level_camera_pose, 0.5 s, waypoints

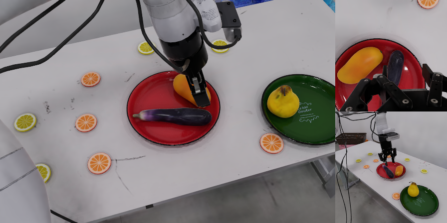R 54 566 454, 26 96 5, 13 2 -99, 61. Camera 707, -3 81 58, 100 4 0
R514642363526596505513502401061

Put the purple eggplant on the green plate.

R500641368500600500492500400060
